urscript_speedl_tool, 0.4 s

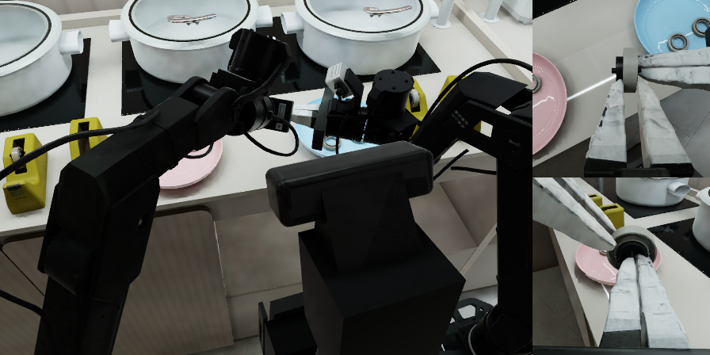R 26 486 555, -97 0 26, 26 0 97, 4. L 1 470 538, 20 62 75, 96 0 -26, 10. Camera 658, 0 77 64, 100 0 0

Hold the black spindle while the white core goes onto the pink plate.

speedl(in_tool([-0.002, 0.000, 0.001, 0.00, 0.00, 0.00]), a=5) # right
rq_move(255) # right
speedl(in_tool([-0.002, -0.086, 0.002, 0.00, 0.00, 0.00]), a=5) # left
rq_move(255) # left
